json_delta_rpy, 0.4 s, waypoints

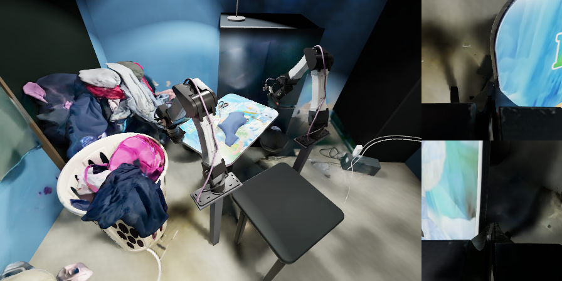R 348 -340 -25, 33 58 -75, 37 -81 -46, 0. L 364 306 -3, 45 -21 -87, 17 -93 32, 0. Camera -373 582 722, 62 -40 -68, -53 -84 1

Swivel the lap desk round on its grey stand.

{"right": {"position": {"x": -61.8, "y": 36.3, "z": 17.3}, "rotation": {"roll": 2.7, "pitch": 11.2, "yaw": -4.8}}, "left": {"position": {"x": 40.5, "y": -49.2, "z": 9.8}, "rotation": {"roll": -7.9, "pitch": -0.5, "yaw": -9.9}}}
